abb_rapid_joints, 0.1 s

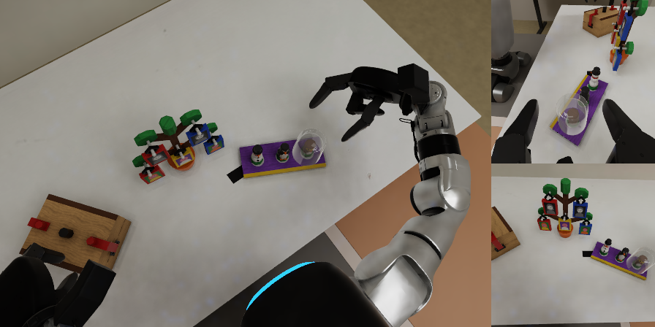R joints -25 -73 1 44 43 -9 61, 283 -283 148, -9 86 -50, 99 10 0, 81, tips -5 51 146, -3 147 143, -47 55 75. L joints -9 66 14 -24 22 38 -31, 311 296 130, 14 -12 -98, 99 7 13, 29, tips 12 83 134, 13 130 132, 55 59 67. Camera 116 21 765, 28 -17 -95, -54 -84 -1
T_ROB_R: MoveAbsJ [-24.7,-72.5,0.5,44.4,42.9,-8.5,60.7], vmax, fine, tool0;
T_ROB_R: g_MoveTo 80.8;
T_ROB_R: Set_thumb [-4.9,51.0,146.3];
T_ROB_R: Set_index [-3.2,147.2,143.3];
T_ROB_R: Set_middle [-47.1,55.2,74.7];
T_ROB_L: MoveAbsJ [-9.1,65.8,13.5,-23.8,21.6,37.7,-31.3], vmax, fine, tool0;
T_ROB_L: g_MoveTo 29.3;
T_ROB_L: Set_thumb [11.7,82.7,134.2];
T_ROB_L: Set_index [13.1,130.0,132.4];
T_ROB_L: Set_middle [55.0,59.5,66.5];

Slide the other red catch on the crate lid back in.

T_ROB_R: g_MoveTo 87.9;
T_ROB_R: Set_thumb [-4.8,51.9,146.4];
T_ROB_R: Set_index [-3.2,146.9,143.3];
T_ROB_L: MoveAbsJ [9.0,59.3,24.8,-21.0,26.9,11.2,-12.6], vmax, fine, tool0;
T_ROB_L: g_MoveTo 27.3;
T_ROB_L: Set_thumb [11.7,82.3,134.3];
T_ROB_L: Set_index [13.0,129.9,132.4];
T_ROB_L: Set_middle [55.0,59.5,66.4];
